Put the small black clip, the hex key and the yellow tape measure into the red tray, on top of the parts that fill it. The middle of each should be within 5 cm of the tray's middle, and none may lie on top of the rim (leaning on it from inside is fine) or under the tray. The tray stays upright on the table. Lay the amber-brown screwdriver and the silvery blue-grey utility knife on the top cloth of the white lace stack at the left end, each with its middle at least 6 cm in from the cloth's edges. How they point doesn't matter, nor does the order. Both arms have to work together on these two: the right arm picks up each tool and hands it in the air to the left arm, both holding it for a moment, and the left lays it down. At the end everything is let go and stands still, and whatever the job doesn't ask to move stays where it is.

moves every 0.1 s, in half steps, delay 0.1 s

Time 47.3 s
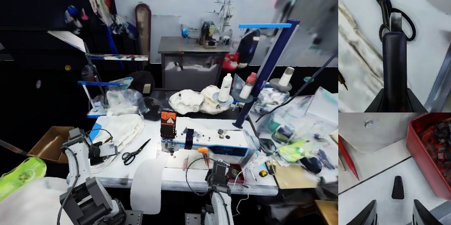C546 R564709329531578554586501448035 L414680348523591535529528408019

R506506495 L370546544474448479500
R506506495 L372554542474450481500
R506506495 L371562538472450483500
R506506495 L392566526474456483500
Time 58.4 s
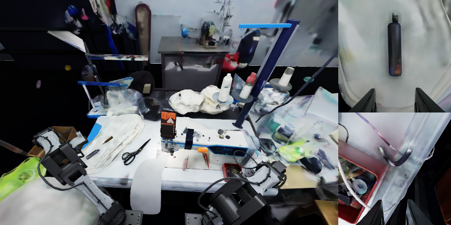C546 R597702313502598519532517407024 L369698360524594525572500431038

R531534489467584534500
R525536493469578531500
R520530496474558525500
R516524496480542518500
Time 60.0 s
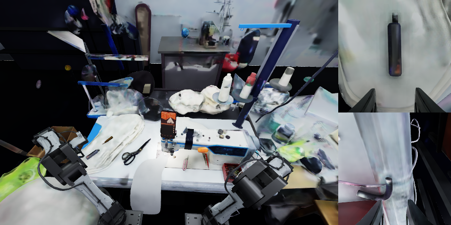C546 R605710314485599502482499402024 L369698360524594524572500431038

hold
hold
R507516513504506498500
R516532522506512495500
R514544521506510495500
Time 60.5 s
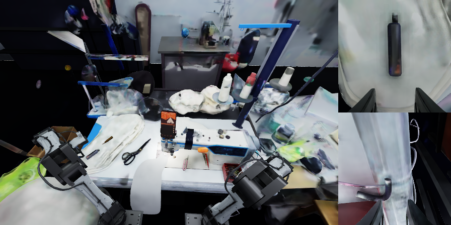C546 R605711314485599501481498402024 L369698360524594524572500431038

R508550515504506498500
R495538509
R488528505502500504500
R488516505
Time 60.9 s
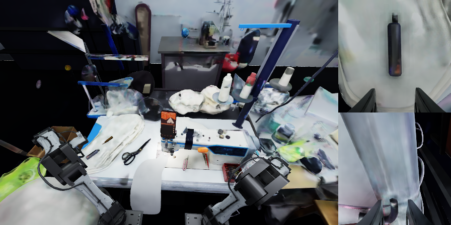C546 R607717315486599502477499403024 L369698360524594524572500431038

R488512505
R488510505
R488510505
R488510505502500502495
R488510505502500502495
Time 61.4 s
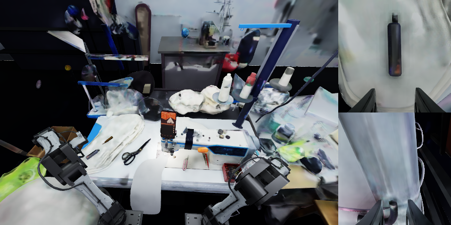C546 R607717315486599502477498403024 L369698360524594524572500431038

R490506505502500502490
R496502504502500502490
R496502502500500502491
R496502498500500502494
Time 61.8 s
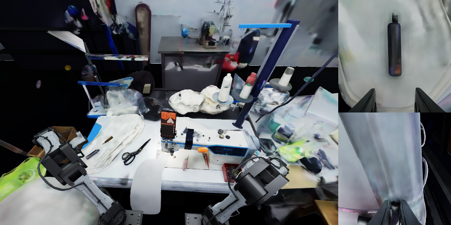C546 R606718316485599503477499403010 L369698360524594524572500431038

R496502498500500500495
R496502498498500500495
R496502498498500500495
R496502498500500500505
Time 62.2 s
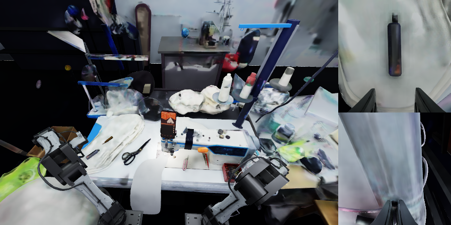C546 R606718316485599503477499403008 L369698360524594524572500431038

R491474491497498506500
R484446484495496513500
R484404486499494512500
R491370493507490507500
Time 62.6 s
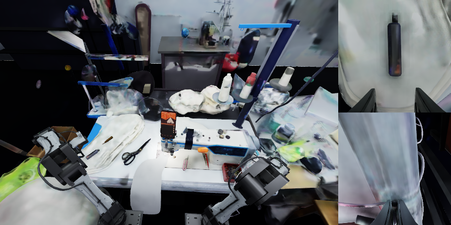C546 R605717315483599502477498403008 L369698360524594524572500431038

R490352505520486498500
R489344513529484491500
R487372532538480484500
R491402547546478477500
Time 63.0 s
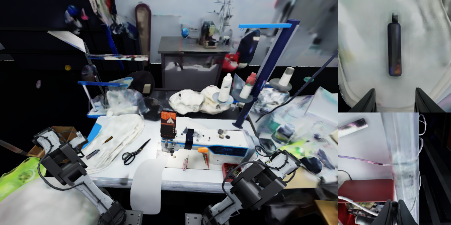C546 R605697317484598509483507402008 L369698360524594524572500431038

R477450571557472470500
R469484588567466465500
R457516589563466467500
R467524586557470468500
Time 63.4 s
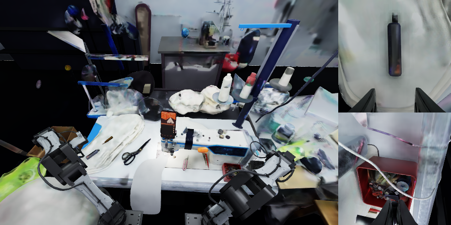C546 R598693324490595530495530405008 L369698360524594524572500431038

R487530568541480473500
R500532552528488479500
R512530541518494482500
R514530533513498487500
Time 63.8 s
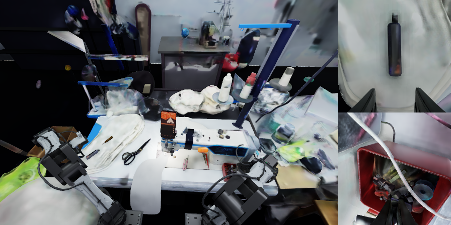C546 R590703331491590542506543410008 L369698360524594524572500431038

R510518521509498493500
R507508511506500497500
R509494509506500495500
R509494507
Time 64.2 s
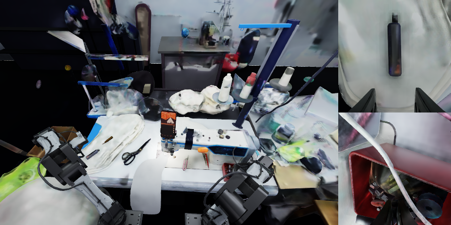C546 R589708332492590544507544411008 L369698360524594524572500431038

R509494507
R509494507
R509494507
R509494507
R507494507
R505494506
R504496504
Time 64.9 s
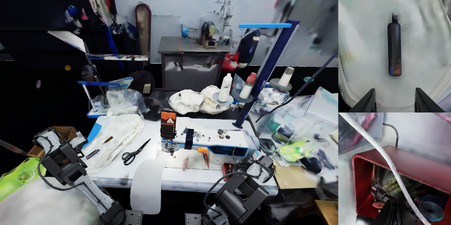C546 R590707333493589545507545411008 L369698360524594524572500431038

R502496502
R502496502
hold
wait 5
R500498500500498500514
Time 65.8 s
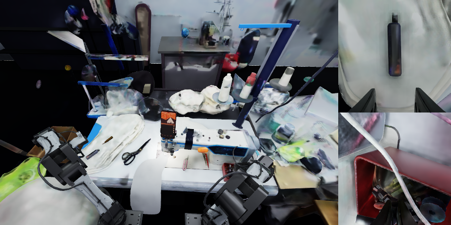C546 R590707333493589545508545411008 L369698360524594524572500431038

R500496500500498500512
R500496500500500500508
hold
hold
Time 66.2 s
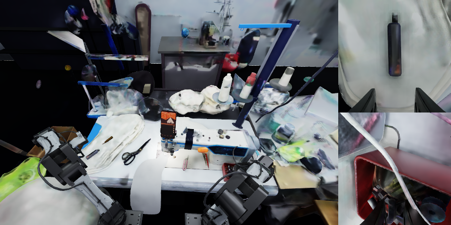C546 R590707333493589545508545411020 L369698360524594524572500431038

hold
R496476484496496500500
R493456469492492501500
R531448452490486479531
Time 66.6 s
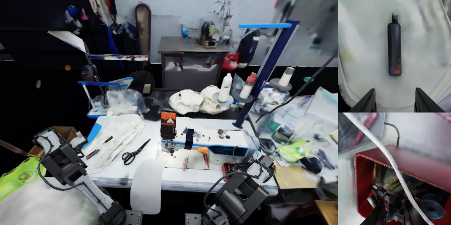C546 R590706333492589544509545411020 L369698360524594524572500431038

R568452440487482457531
R617470429478480430517
R649482426473480412500
R670488458474484404500
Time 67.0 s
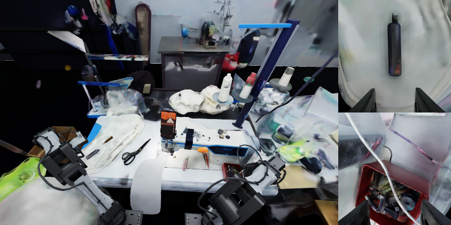C546 R600698325508591541523538410050 L369698360524594524572500431038

R680492491475490402500
R664512533478492410500
R649532558477494420500
R607544557482494444500
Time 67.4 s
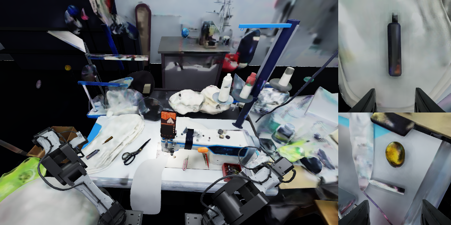C546 R623698325542584534542515410051 L369698360524594524572500431038

R577540544486496459500
R542526518491500477500
R514522502493502491500
R506516497
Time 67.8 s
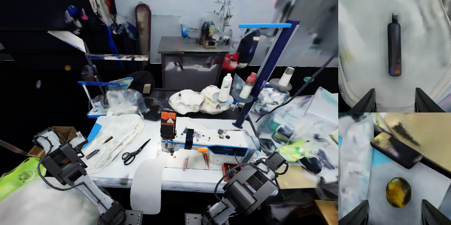C546 R632704332553579531548502412051 L369698360524594524572500431038

R503516494
R503516494
R503516494
R503516494
R503516494
R502516496
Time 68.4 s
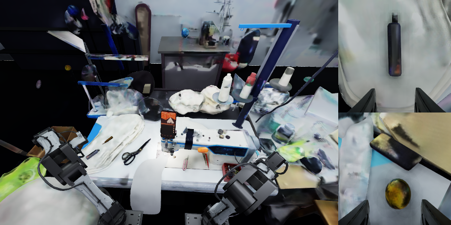C546 R632705332554578530548501412051 L369698360524594524572500431038

R500514496
R500508498
R502500500
hold
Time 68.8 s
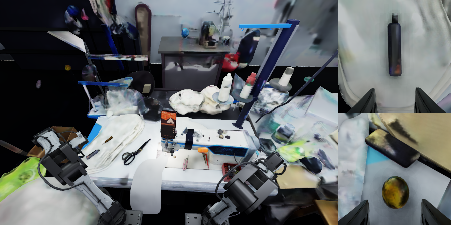C546 R632707331555579528547499412051 L369698360524594524572500431038

hold
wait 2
R511512511504494498500
R523522524506490495500
R527536523506490497500
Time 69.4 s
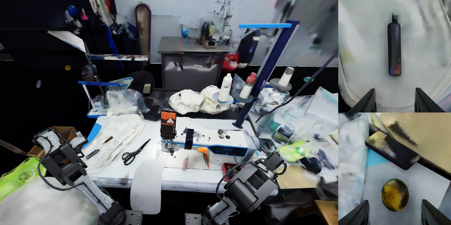C546 R633707331555578529547499412051 L369698360524594524572500431038

R526538521504490498500
R524530518504494498500
R522524514504496496500
R517510508504496498500
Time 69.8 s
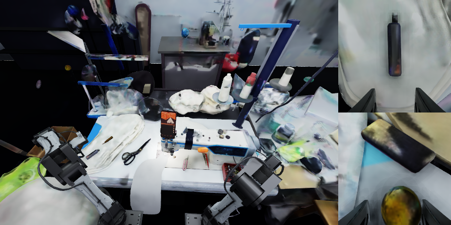C546 R635717334553579530550499413051 L369698360524594524572500431038

R511500505
R504498502
R504498500
hold
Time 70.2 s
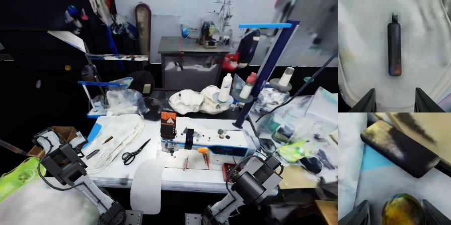C546 R636717335554578531551499414051 L369698360524594524572500431038

hold
R504500500502498502495
R504500500502498502495
R504500500502500502491
R502498502500500502491
R500498502500500500491
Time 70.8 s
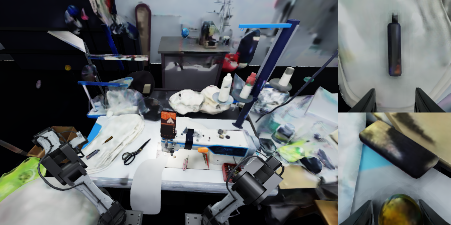C546 R636718334553578531551500414041 L369698360524594524572500431038

R500498502500500500491
R500498502500500500491
R500498502500500500491
R500498502500500500491
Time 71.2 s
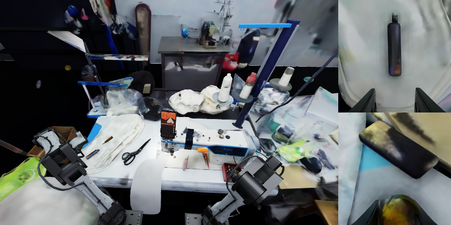C546 R636718334553578532551500414029 L369698360524594524572500431038

R500498502500500500491
R502498500500500500495
R502498500500500500495
R492480497496498504495
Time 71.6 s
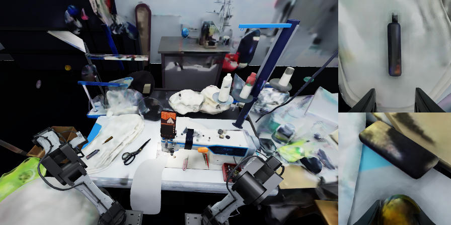C546 R636718334553579531551500414027 L369698360524594524572500431038

R479464492495494509506
R460438486497480506500
R444414480502468502500
R411408461508448495500
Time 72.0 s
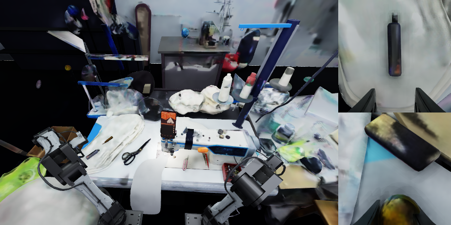C546 R634716334549582531553500415028 L369698360524594524572500431038

R377426441510434495500
R344454434508426501500
R333464443508422503500
R335472483508422499500
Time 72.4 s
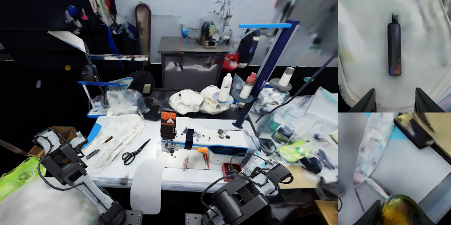C546 R622701325543578546571502430028 L369698360524594524572500431038

R337482513510424497500
R358496541510432495500
R379504551508442495500
R423520550507460493500
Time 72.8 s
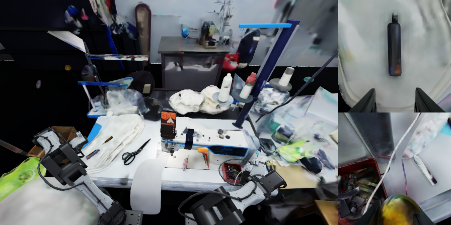C546 R599695325526574563592500461028 L369698360524594524572500431038

R457532545509476491500
R481546530507490493500
R495552525506496497500
R495540513504500502500
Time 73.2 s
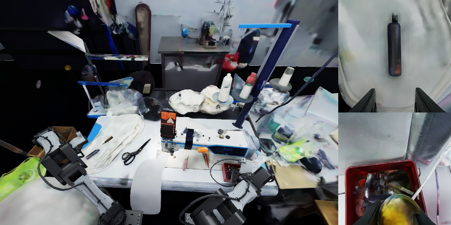C546 R591701331517573567597499475028 L369698360524594524572500431038

R490526503500500504500
R490510499
R490506499
R490506499
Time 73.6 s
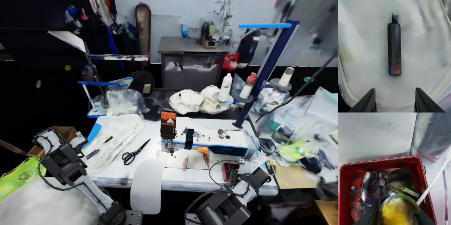C546 R591705331516573566597501475028 L369698360524594524572500431038

R490506499
R490506499
R490504499
R494502499
hold
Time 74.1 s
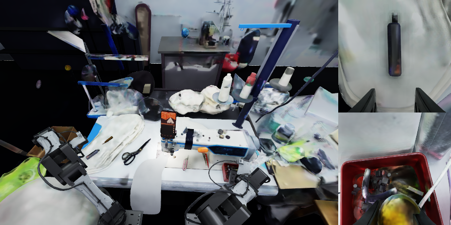C546 R590706331515573566597502476028 L369698360524594524572500431038

R500496502
R500496502
hold
hold
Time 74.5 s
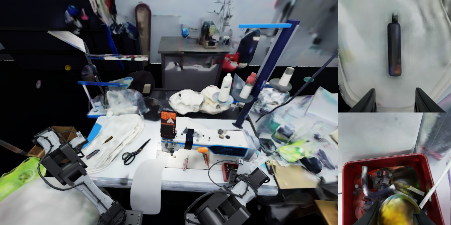C546 R590706331516573567597502475028 L369698360524594524572500431038

hold
hold
R500500500500500500514
R500500500500500500512
R500500500500500500507
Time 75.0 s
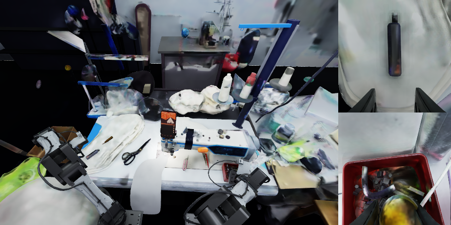C546 R590706331516573567597501475036 L369698360524594524572500431038

hold
hold
hold
R484488486497498506500
R471476473493496513500
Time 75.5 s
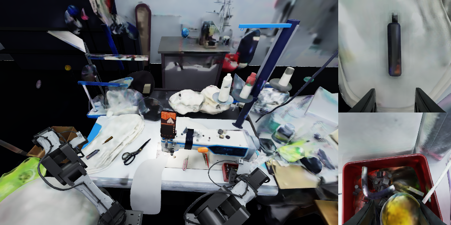C546 R590705331516573567597501475039 L369698360524594524572500431038

R468452461493494513500
R473432455495492511500
R485432457498492504500
R490442463500494502500
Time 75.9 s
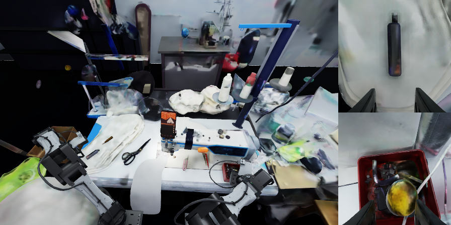C546 R588699327514574566597503475039 L369698360524594524572500431038

R495466476502496502500
R503478492502498500500
R504484500
R504484502
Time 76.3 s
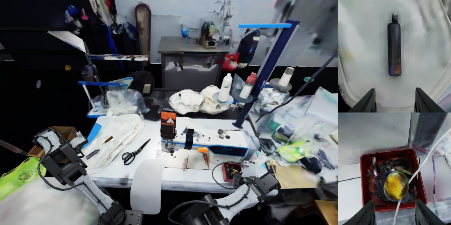C546 R588693323516573566597502475039 L369698360524594524572500431038

R504486502
R504486502
R502488502
R502486502
R502490502
R500496500
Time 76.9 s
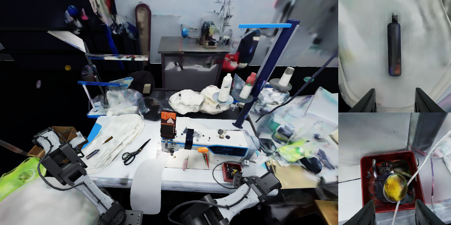C546 R589691323516573567597501475039 L369698360524594524572500431038

hold
hold
hold
hold
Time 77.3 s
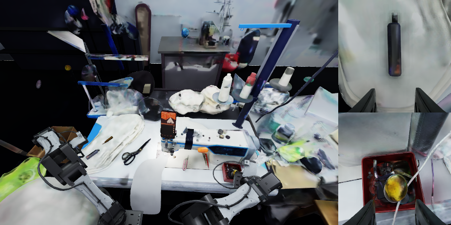C546 R588691323515573567597502476039 L369698360524594524572500431038

hold
hold
hold
hold
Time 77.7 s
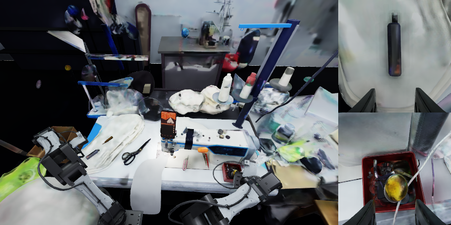C546 R588691323515573567597502476039 L369698360524594524572500431038

hold
hold
hold
hold
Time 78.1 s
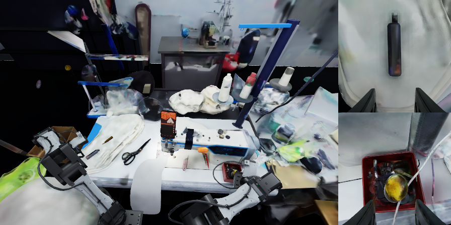C546 R588691323515573567597502476039 L369698360524594524572500431038

hold
hold
hold
hold
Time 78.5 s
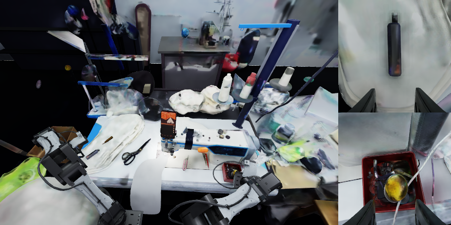C546 R588691323515573567597502476039 L369698360524594524572500431038

done
